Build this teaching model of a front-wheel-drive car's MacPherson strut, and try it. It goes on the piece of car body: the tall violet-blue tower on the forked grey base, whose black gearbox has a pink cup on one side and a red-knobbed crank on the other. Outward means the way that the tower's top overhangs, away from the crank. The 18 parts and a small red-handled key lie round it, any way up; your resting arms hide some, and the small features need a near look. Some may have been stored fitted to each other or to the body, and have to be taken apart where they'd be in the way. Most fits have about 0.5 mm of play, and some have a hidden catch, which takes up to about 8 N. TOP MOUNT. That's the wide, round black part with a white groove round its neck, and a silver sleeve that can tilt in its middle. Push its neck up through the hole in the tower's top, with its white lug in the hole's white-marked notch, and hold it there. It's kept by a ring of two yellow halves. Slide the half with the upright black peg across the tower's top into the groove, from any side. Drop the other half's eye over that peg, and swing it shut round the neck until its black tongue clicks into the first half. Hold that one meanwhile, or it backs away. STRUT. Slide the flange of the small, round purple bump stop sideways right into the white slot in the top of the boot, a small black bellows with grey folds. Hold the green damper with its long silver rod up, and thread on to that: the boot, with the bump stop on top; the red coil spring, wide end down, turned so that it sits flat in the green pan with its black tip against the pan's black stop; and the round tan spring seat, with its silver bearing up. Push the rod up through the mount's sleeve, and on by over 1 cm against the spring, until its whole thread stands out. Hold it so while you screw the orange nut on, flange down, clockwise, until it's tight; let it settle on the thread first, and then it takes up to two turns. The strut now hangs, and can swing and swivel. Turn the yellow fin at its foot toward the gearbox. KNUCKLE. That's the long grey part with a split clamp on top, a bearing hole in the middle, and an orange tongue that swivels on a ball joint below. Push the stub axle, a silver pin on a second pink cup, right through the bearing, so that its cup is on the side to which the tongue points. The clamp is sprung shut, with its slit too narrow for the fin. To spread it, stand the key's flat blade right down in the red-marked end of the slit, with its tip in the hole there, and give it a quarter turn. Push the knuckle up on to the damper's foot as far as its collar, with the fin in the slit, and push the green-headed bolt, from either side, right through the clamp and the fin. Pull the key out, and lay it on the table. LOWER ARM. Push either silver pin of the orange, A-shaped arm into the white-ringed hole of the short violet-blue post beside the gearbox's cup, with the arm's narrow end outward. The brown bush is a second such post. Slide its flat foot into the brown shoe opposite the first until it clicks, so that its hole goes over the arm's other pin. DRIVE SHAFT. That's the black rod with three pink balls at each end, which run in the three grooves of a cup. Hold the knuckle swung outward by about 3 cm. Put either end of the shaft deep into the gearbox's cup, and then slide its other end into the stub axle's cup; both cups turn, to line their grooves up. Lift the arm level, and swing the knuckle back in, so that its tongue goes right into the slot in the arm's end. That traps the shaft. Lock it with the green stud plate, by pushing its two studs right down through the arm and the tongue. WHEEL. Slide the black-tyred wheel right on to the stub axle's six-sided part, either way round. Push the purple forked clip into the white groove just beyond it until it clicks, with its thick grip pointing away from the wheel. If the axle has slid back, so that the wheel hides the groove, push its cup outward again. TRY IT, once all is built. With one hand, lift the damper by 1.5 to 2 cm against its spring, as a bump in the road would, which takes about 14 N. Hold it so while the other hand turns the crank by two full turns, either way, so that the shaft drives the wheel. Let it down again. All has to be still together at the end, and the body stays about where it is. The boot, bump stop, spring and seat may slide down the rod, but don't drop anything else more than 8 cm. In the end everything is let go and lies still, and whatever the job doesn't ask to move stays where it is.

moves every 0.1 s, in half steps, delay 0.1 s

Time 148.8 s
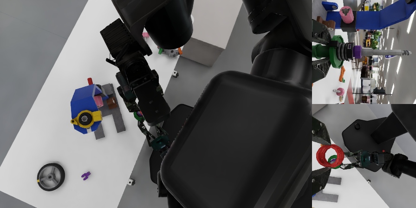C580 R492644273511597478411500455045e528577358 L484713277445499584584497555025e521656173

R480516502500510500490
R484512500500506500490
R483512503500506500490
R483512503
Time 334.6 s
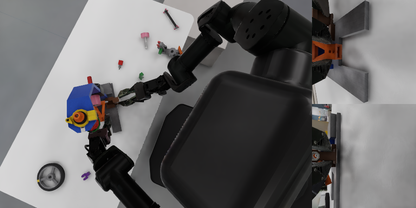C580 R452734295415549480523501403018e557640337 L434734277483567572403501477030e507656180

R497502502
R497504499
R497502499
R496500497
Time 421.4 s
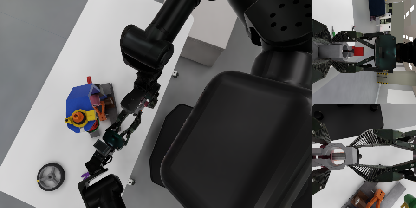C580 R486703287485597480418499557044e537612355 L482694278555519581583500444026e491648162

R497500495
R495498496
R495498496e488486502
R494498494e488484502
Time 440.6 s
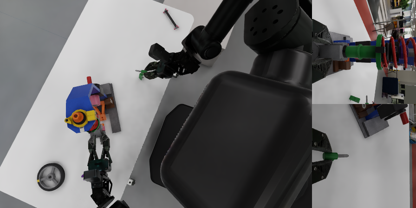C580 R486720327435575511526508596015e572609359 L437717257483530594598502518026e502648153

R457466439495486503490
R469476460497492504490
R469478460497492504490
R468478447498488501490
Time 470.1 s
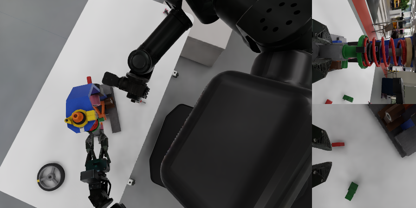C580 R482726304502599514537486592024e536625346 L437709258482530594598502518026e502645147

R521500571508512498500e517472527
R517500573509512500500
R519500572509510500500
R520500573511510499500
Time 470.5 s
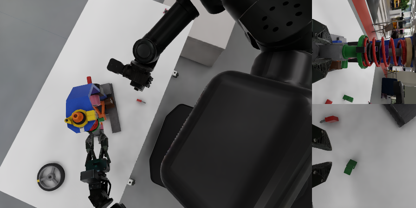C580 R486726318504598519544481588024e540621351 L437709258482530594598502518026e502645147

R521502571508510498500
R522502572508512498500
R522502577511512499500
R520502573511512499500
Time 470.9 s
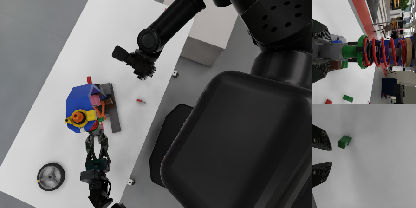C580 R491727332507597525550475583024e545617355 L437709258482530594598502518026e502645147

R522502572508512498500
R520502573508512498500
R521502575508510498500
R519500572509510500500
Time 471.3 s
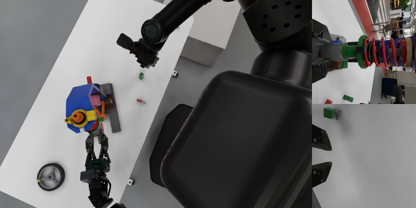C580 R496727346511595530556470577024e549615357 L437709258482530594598502518026e502645147

R519498576511512499500
R520500573509512500500
R520500573509512500500
R520500573510512497500
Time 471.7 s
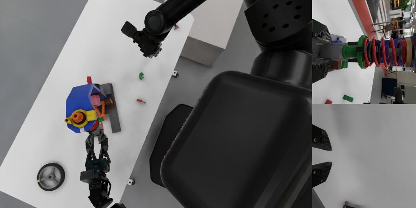C580 R500728361514593534561465571024e552613358 L437709258482530594598502518026e502645147

R517500573508510498500
R517500573509510500500
R521500575511512499500
R520500573509512500500
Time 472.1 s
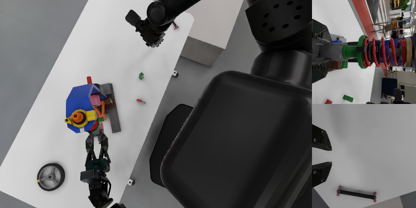C580 R505728375518590539566460563024e553611359 L437709258482530594598502518026e502645147

R520500573508512498500
R523498574510510497500
R518500570509510500500
R518502565508510498500
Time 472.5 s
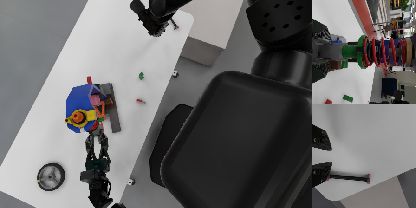C580 R509729390522588543570455555024e553611359 L437709258482530594598502518026e502645147

R517500559508510498500
R511500549506508499500
R508500539504506500500
R504500528
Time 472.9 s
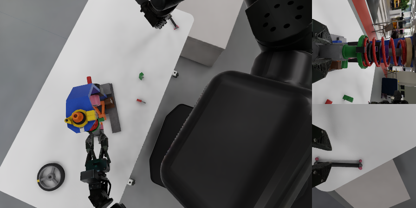C580 R513729401526585546573452548024e552612359 L437709258482530594598502518026e502645147

R503500521502502499500
R503500519503504498500
R503500517
R502500515
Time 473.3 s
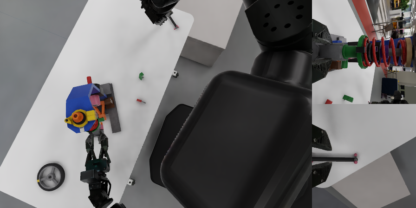C580 R515729406527584547574451546024e551612358 L437709258482530594598502518026e502645147

R502500515503502501500
R501500513
R500500512
R502500508502502499500
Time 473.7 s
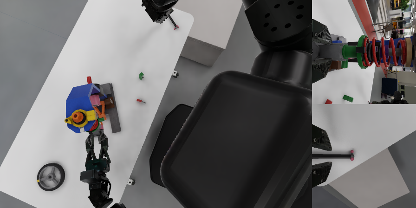C580 R515729409527584548575450544024e550612358 L437709258482530594598502518026e502645147

hold
R496500500
hold
hold
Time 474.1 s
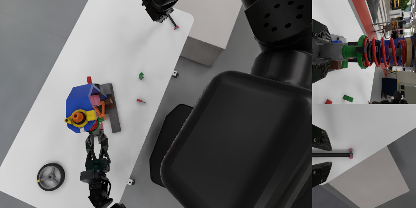C580 R516729410528583548575450543024e549613358 L437709258482530594598502518026e502645147

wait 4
R503514505499500498500
R504526511499498498500
R502520508
R507518508
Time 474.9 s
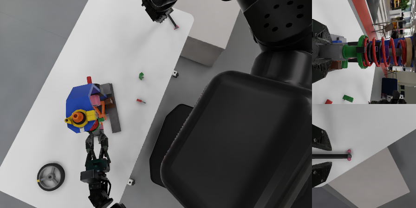C580 R515732411528583548575450544024e547615356 L437709258482530594598502518026e502645147

R509520509
R511520508
R508518507
R508516507
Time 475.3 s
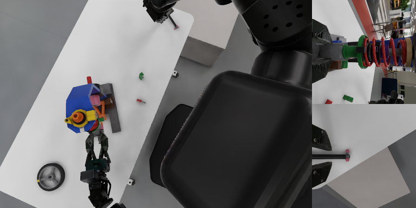C580 R516735413528583548575450544024e545617355 L437709258482530594598502518026e502645147

R507512505
R507512505
R506512506
R506512503
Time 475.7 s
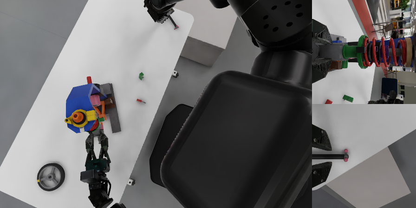C580 R517737414528583548575450544024e543618354 L437709258482530594598502518026e502645147

R504508500
R500500500
R500500500
R501504502
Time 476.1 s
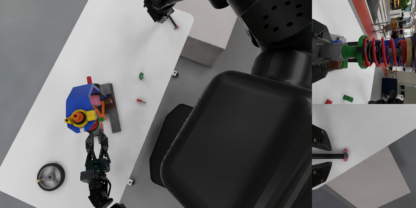C580 R517737415529583548574449543024e543619353 L437709258482530594598502518026e502645147

hold
hold
hold
R500502500500500500495
R501504502500500500495
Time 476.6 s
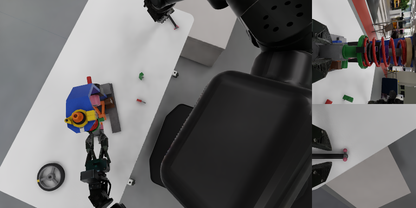C580 R517737415529583548574449544024e542619353 L437709258482530594598502518026e502645147

R503504501500500500494
R504506500
R506506499
R508506498
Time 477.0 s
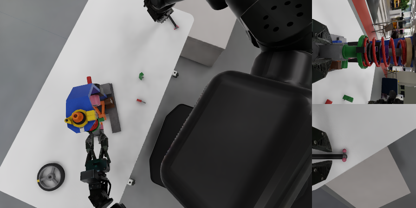C580 R517738415528583548575450544018e542619353 L437709258482530594598502518026e502645147

R508506498
R508508498
R508508498
R508508498
R500500500
R500500500
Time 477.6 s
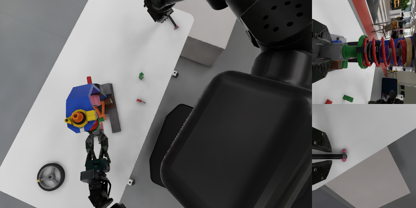C580 R517738415528583548574450544018e542619353 L437709258482530594598502518026e502645147

R494496501
R493494499
R494496501
hold
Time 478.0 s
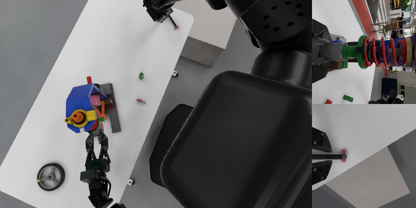C580 R516737415529583548574449544017e541619353 L437709258482530594598502518026e502645147

hold
hold
hold
R501498497
R502498495
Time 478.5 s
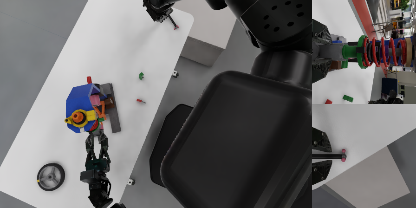C580 R516737415529583548574449544017e541619353 L437709258482530594598502518026e502645147

R505498497
R508502498
R507502501501500502495
R505502502501500502495
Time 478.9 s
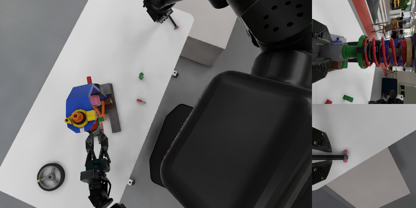C580 R516737414528583548574450544017e543618353 L437709258482530594598502518026e502645147

R506502503
R504502503
R504502503500500500486
R504502503500500500486
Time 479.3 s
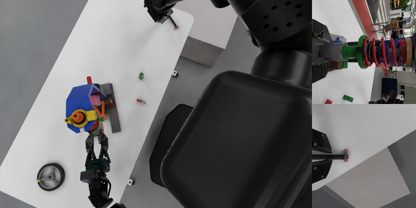C580 R517737414528583548575450544012e543618354 L437709258482530594598502518026e502645147

R502504499500500500490
R502504499500500500490
R502504499500500500490
R501504497
R501504497
R501504497
R501504497
R501504497
R501504497
R501504497
R501504497
R501504497
R501504497
R501504497
R501504497
R501504497
R501504497500500500514
R501504497
R501504497
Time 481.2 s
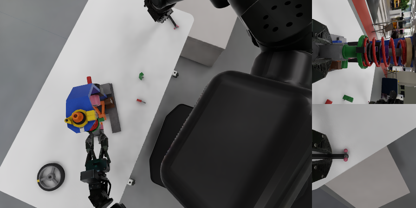C580 R517737415528583548575450543015e543618354 L437709258482530594598502518026e502645147

R501500502500500500495
R501498502500500500492
R501498502500500500493
hold
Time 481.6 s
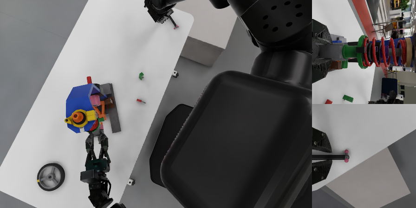C580 R517738414528583548575450544016e543619353 L437709258482530594598502518026e502645147

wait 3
R502502499
R503504501
R503504501
R504504500
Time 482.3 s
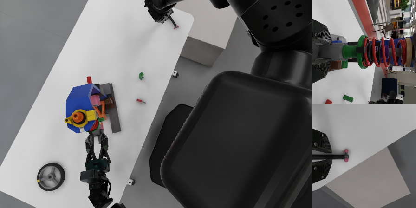C580 R517738415527583548575450544014e543619354 L437709258482530594598502518026e502645147

R502506499
R502506499
R502504499
R502504499
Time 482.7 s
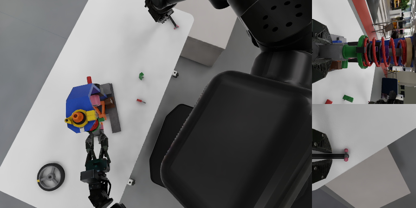C580 R517738415528583548575450543014e543619353 L437709258482530594598502518026e502645147

R502504499500500500486
R501504497499500498486
R501502497499500498490
R501502497500498500490
